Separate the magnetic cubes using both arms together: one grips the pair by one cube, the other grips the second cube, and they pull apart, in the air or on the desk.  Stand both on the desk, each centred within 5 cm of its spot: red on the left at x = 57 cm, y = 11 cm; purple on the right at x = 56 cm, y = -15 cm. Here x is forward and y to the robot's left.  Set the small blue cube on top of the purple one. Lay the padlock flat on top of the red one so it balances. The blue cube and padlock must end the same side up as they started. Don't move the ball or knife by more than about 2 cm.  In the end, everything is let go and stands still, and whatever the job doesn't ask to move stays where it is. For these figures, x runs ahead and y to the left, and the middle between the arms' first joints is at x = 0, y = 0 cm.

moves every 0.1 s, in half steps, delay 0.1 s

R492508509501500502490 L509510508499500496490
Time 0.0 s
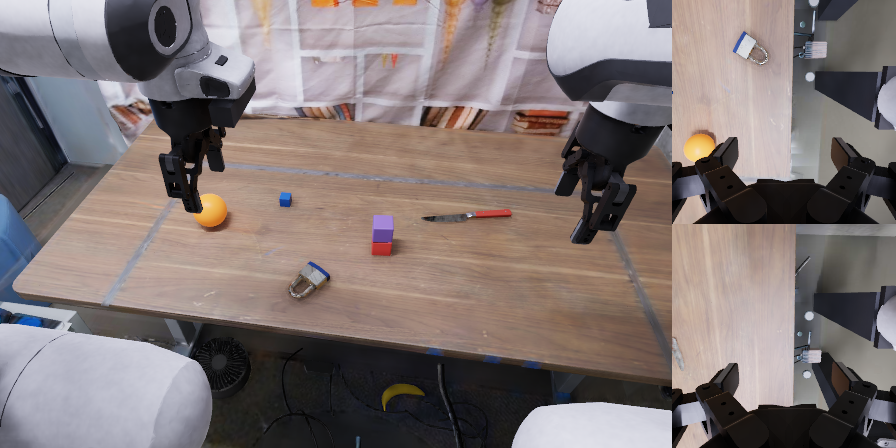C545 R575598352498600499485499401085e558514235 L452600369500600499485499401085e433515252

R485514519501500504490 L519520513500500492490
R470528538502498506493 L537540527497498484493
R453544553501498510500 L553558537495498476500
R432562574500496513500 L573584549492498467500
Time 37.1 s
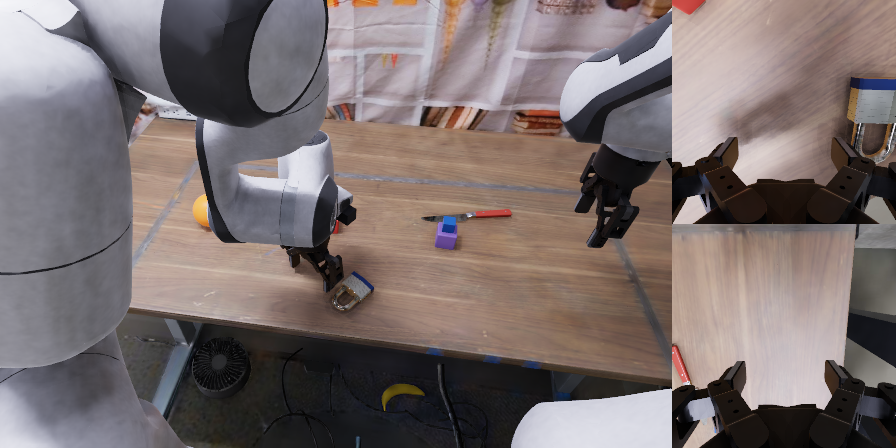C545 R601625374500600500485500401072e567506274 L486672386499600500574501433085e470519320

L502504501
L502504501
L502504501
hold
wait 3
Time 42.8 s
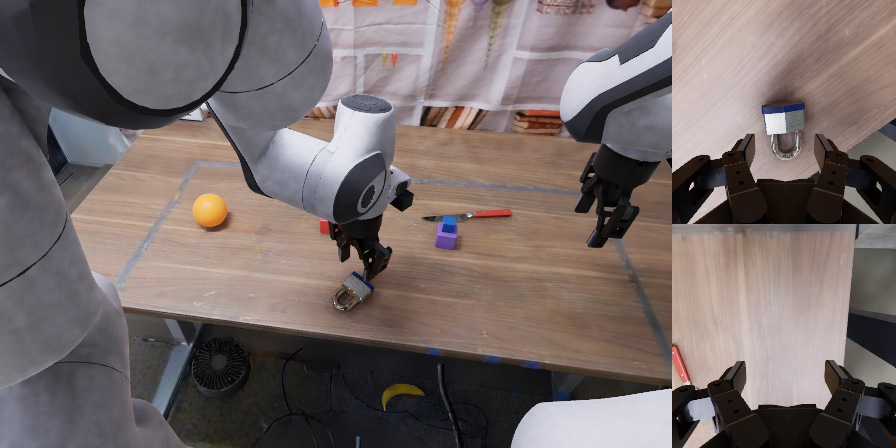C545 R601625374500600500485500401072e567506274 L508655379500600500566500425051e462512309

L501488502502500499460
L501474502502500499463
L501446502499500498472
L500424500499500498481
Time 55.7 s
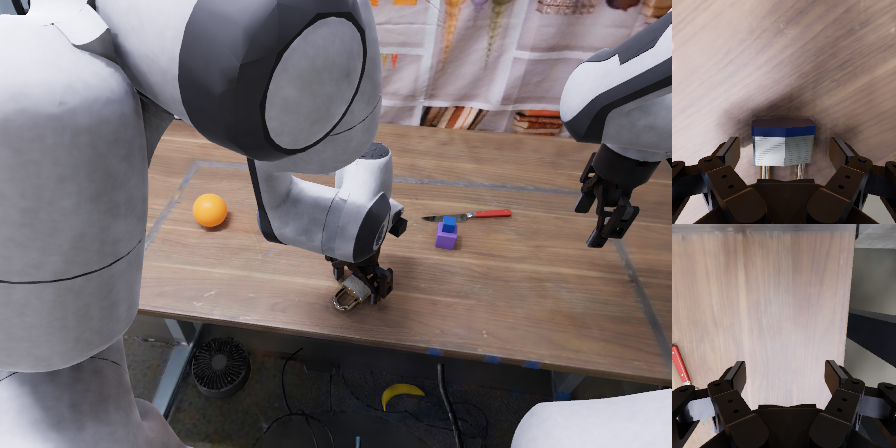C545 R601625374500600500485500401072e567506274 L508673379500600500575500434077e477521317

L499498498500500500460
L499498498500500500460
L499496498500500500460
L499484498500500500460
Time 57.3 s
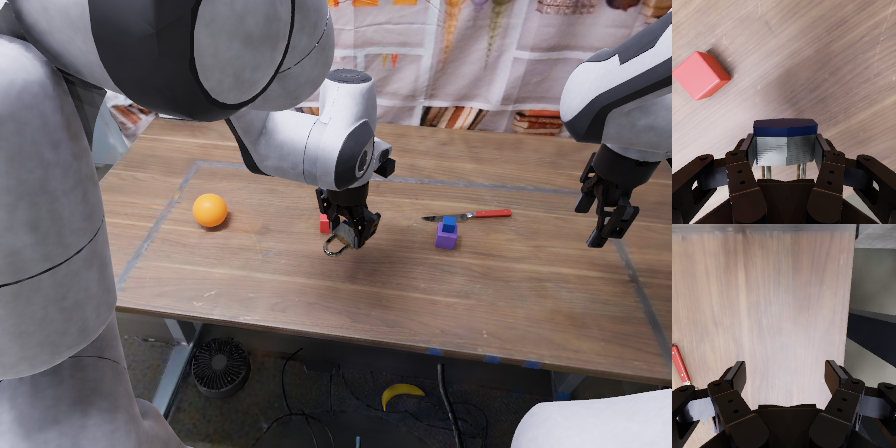C545 R601625374500600500485500401072e567506274 L503653399501600501575500434051e467516316

L469500622
L482508601
L488514585
L495522562
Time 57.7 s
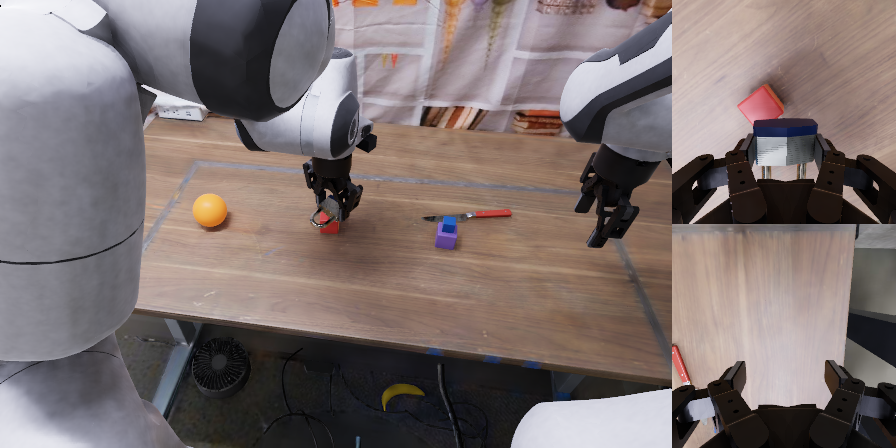C545 R601625374500600500485500401072e567506274 L497654417500600502575501434051e471521325

L497526545
L500526529
L501524518
L501518512
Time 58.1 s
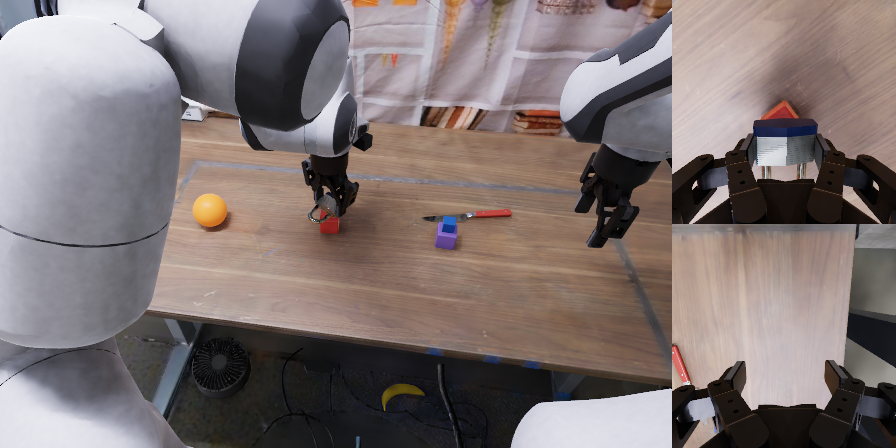C545 R601625374500600500485500401072e567506274 L495659424500600501575501434051e474526331

L503512510
L502506508
L502502508
L502498508
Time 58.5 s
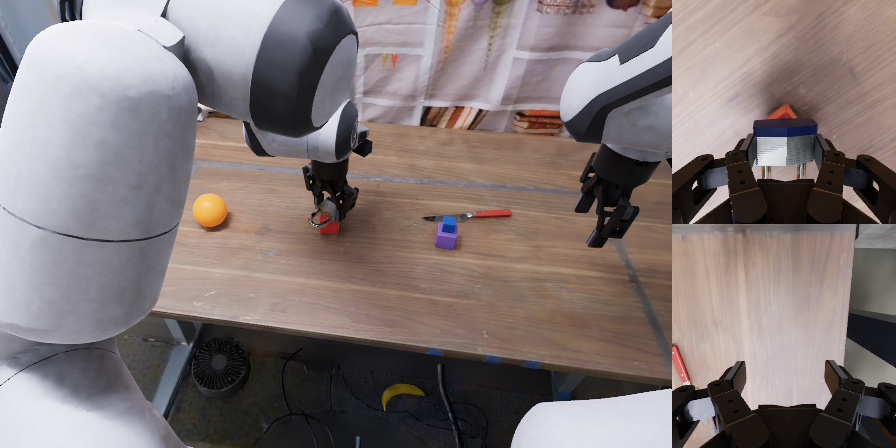C545 R601625374500600500485500401072e567506274 L495662424499600500575500434051e475529333

L502496506
L500496506
L499496504
L499496504
L499496504
L499496504
L499496504
L501496504
L501496504
L501496502
L501496502
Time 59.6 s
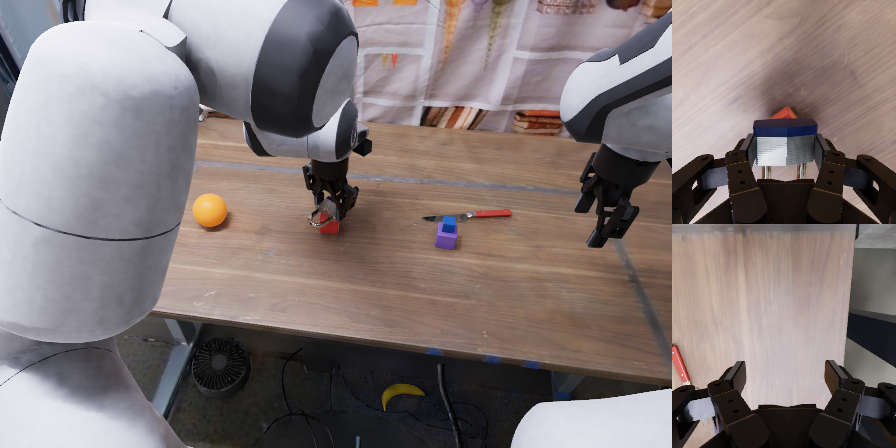C545 R601625374500600500485500401072e567506274 L496662425500600500575500434051e475529333

L500496500
L500496500
L500496500
L500496500
L500496500
L500496500
L502496499
L502496499
L502496499
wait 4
L499498496500500500529
L499498496500500500529
L499498496500500500529
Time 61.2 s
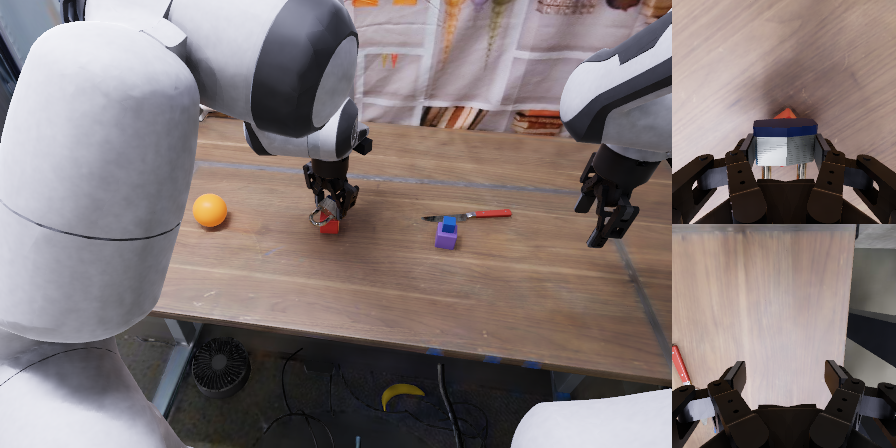C545 R601625374500600500485500401072e567506274 L496662426500600500575500434055e475529334

L499498496500500500522
L498486494498500501513
L498476494498500501505
L496450493
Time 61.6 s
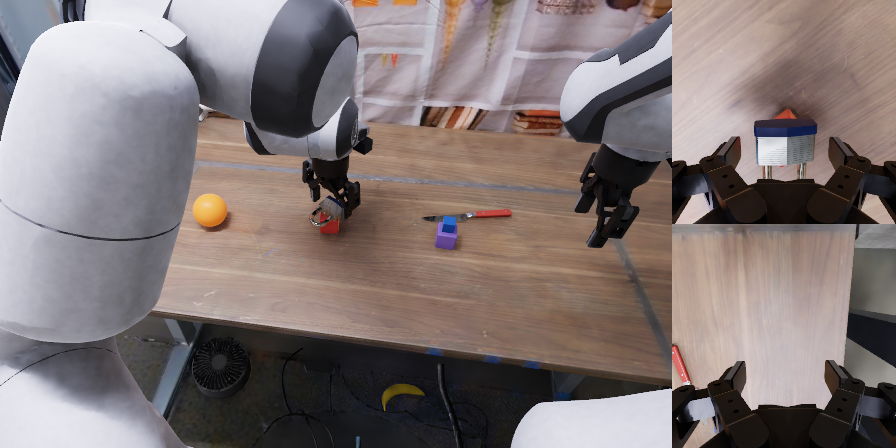C545 R601625374500600500485500401072e567506274 L496662426500600500575500434080e475529333

L493428492
L485406486
L479390479
L476392469
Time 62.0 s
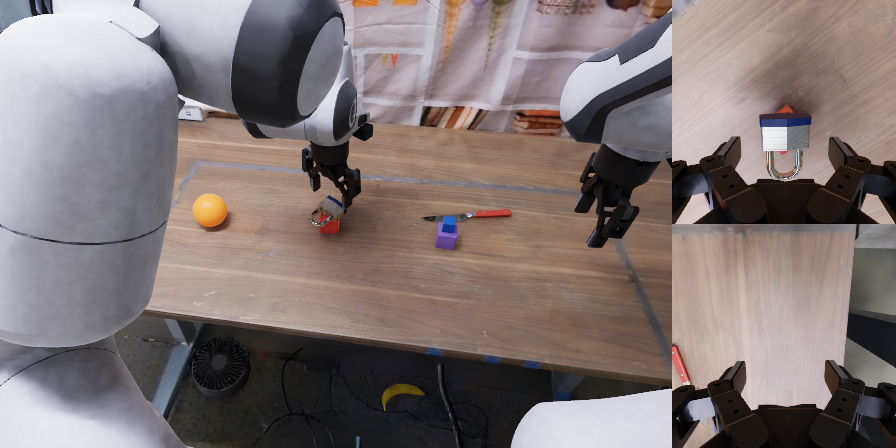C545 R601625374500600500485500401072e567506274 L496652426501600500574499433080e472525330

L472402460
L472422456
L474438454
L477456459
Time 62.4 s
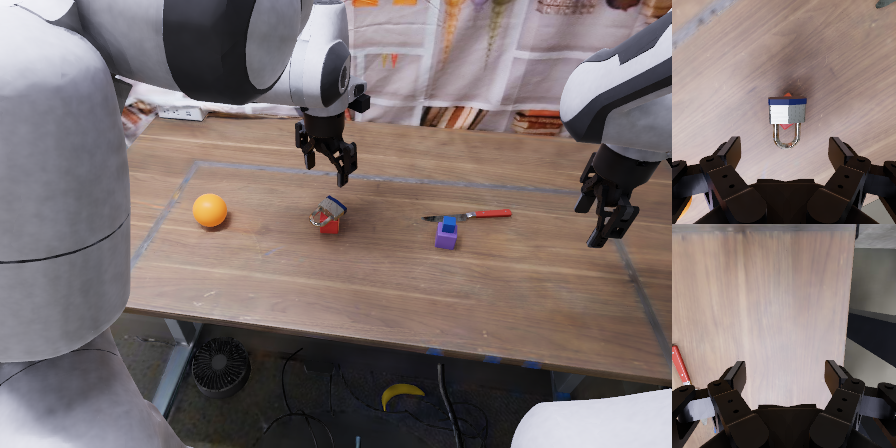C545 R601625374500600500485500401072e567506274 L493637425501600500574499433080e465518324

L481470464
L485484471
L489496476
L490502480
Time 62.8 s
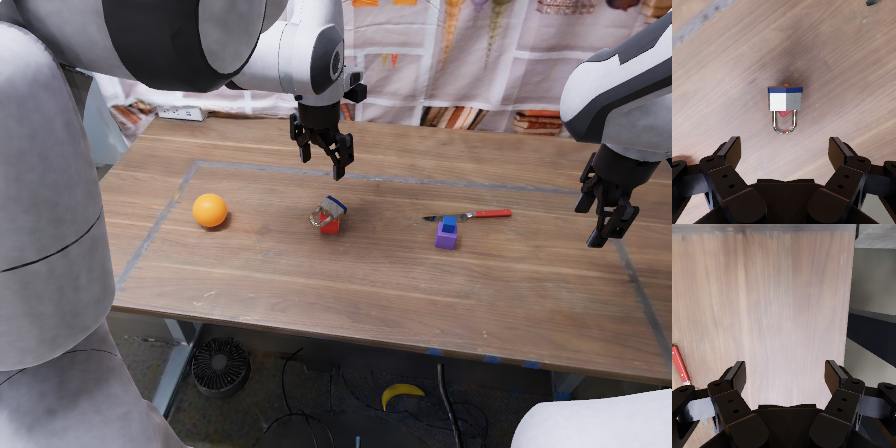C545 R601625374500600500485500401072e567506274 L492632422502600500574499433080e461515320

L491504482
L491504484
L492502486
L494502487
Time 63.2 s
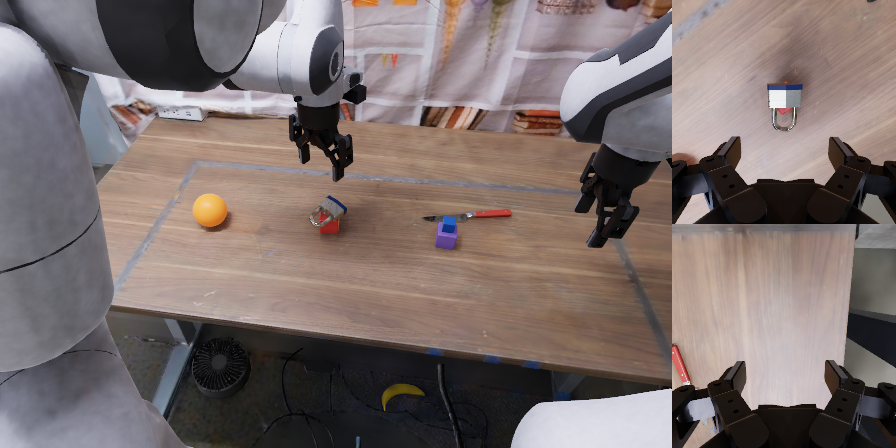C545 R601625374500600500485500401072e567506274 L491632421501600499574499433080e461515320

L497500490
L496500495
L497500497
hold
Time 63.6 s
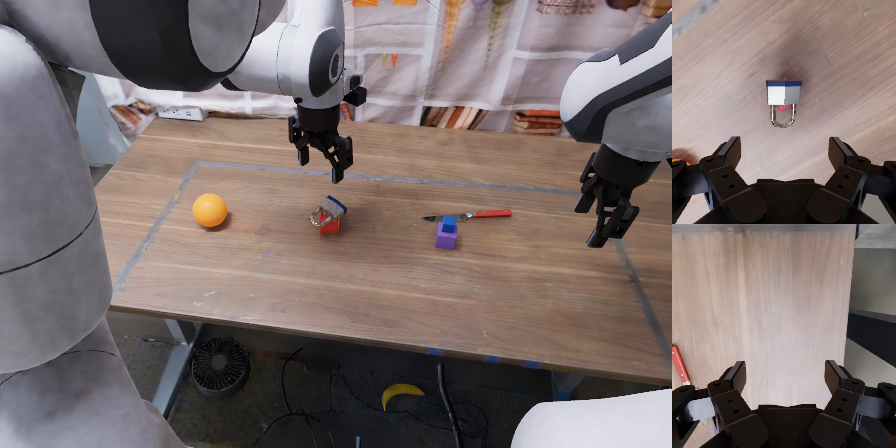C545 R601625374500600500485500401072e567506274 L491632420500600499575500433080e460515319

hold
hold
hold
hold
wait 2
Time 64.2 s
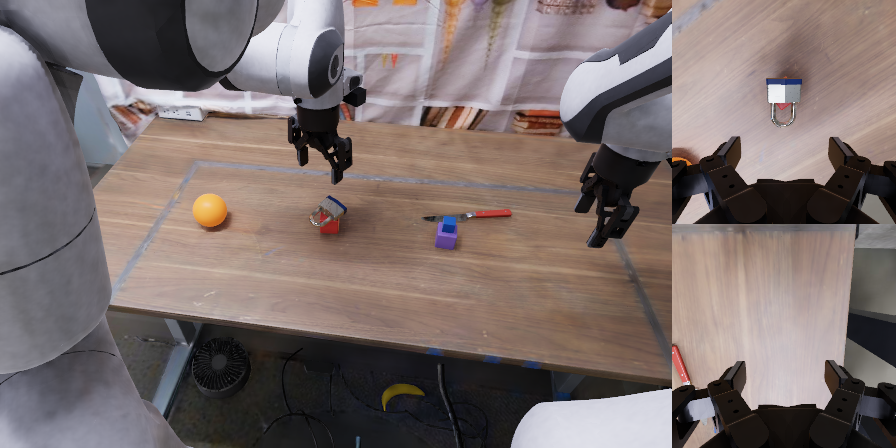C545 R601625374500600500485500401072e567506274 L491632419500600499575500434080e460514319

hold
hold
hold
hold
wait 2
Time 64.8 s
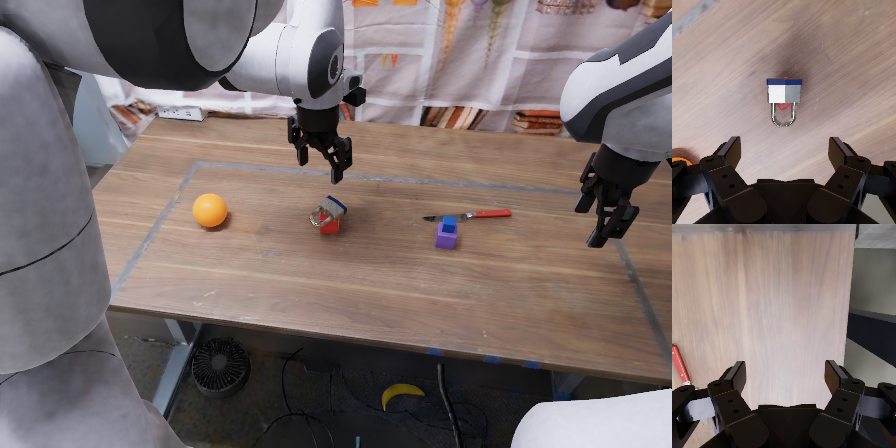C545 R601625374500600500485500401072e567506274 L491632420500600500575500434080e460514319

done
